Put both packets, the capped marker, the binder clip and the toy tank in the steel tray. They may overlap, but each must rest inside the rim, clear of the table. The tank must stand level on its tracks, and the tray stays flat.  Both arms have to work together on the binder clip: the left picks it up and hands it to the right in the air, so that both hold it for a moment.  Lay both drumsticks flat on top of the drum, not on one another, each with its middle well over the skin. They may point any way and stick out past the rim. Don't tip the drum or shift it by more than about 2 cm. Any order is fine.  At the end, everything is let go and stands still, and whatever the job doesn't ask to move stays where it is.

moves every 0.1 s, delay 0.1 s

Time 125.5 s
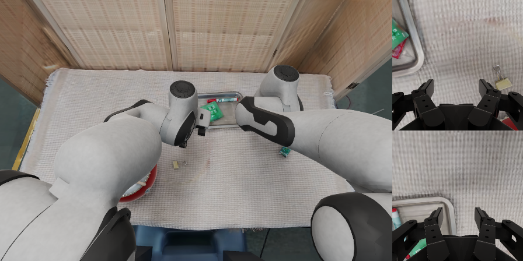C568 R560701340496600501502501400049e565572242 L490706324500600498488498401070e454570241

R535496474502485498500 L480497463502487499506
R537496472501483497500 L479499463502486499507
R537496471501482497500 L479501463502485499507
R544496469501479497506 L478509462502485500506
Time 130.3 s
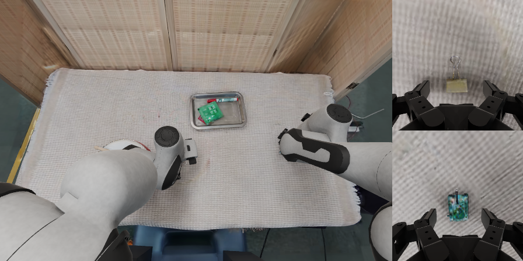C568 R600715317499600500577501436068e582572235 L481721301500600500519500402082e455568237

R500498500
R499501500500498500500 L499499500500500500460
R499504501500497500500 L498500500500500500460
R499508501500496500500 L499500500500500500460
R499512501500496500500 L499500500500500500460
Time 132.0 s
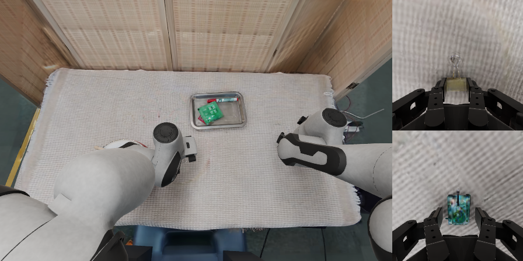C568 R599719316499600501580501440034e584574237 L480717304501600500521500402029e453567235

R501504504500500500466 L481449521504488493490
R501504504500500500468 L475457525504488493490
R501504504500500500468 L473465528504489492490
R501504504500500500468 L473473531504489492490
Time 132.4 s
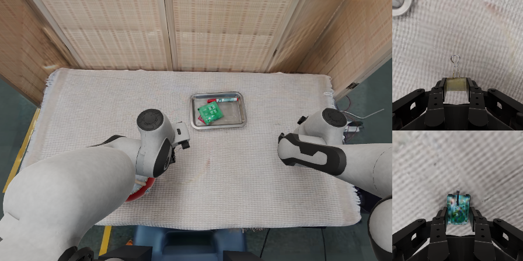C568 R599719316499600501580501440032e584574237 L475705313509599505533502406029e447563231

R501504504 L479481523503492494490
R501500504 L480485524502492495490
R501496503 L481486527502491494490
R501495503 L482488527502492494490
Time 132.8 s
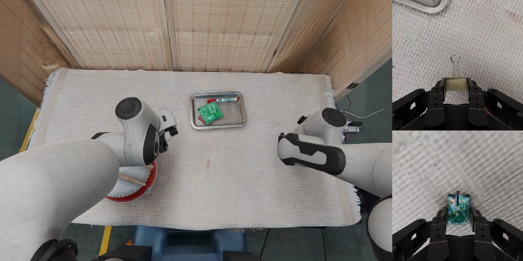C568 R600719317500600501580501440032e583574237 L468700321515598509542502409029e443562232

R498480504499502500490 L480490529502492494490
R494467506 L480493530502492494490
R484459512499505500490 L486496524501494496490
R475453516499508501490 L491499517500496498490
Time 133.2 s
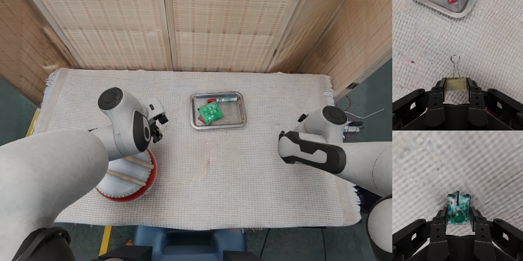C568 R599716319500600502580501440032e582573237 L462697330521597513549501413029e441563233

R467452519499510501490 L496500512500497499490
R473463512498509501490 L499501507
R470473513498509501490 L500501503
R467481515498510502490
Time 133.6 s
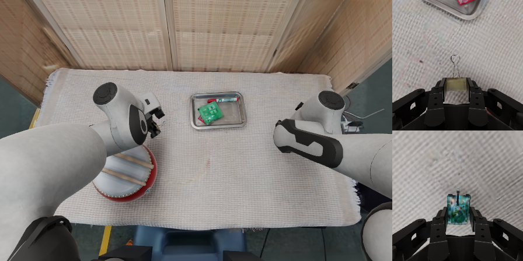C568 R592707326502600502577500436032e578571236 L461697333521597513551500414029e441563235

R462485520498511502490
R467487517498510503490
R466490521498510503490
R465493523498510503490
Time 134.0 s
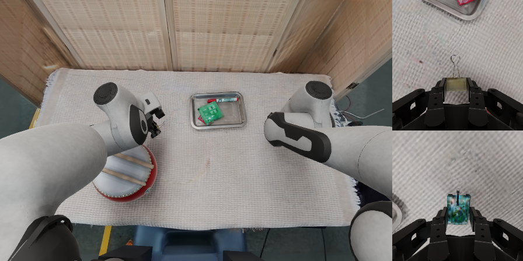C568 R583704332502600502573500431032e574571238 L461697333521597513551500414029e441564235

R462495527498511503490
R468496523498510503490
R467497524498510503490
R466496525497510502490
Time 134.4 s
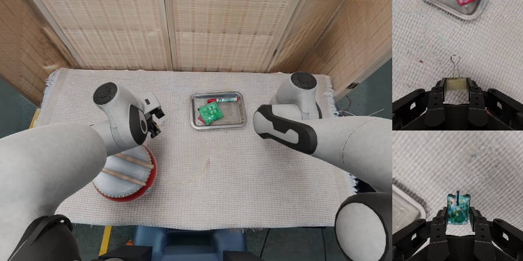C568 R573704340501600503568501427032e572573242 L461697333521597513551500414029e441564235

R464495528497511502490
R470494523498509502490
R469495525498509501490
R469495525498510501490
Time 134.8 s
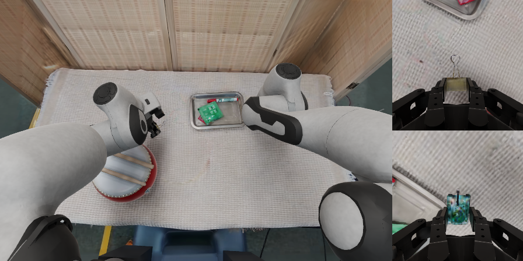C568 R563704348500600502563502423032e569577247 L461697333521597513551500414029e441564235

R466495528498511501490
R472494524498509501490
R471499525498509501490
R471503526498509501490
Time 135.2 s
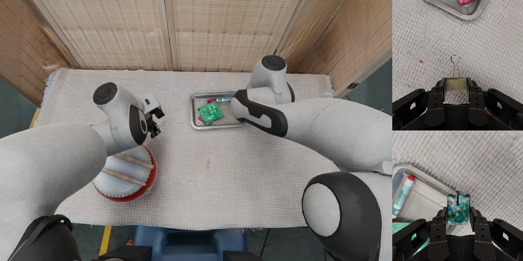C568 R554705355500600502558502419032e566582252 L461697333521597513551500414029e441564235

R471505526498510501490
R474511523498509500490
R480514519498508500490
R485514515498508500490
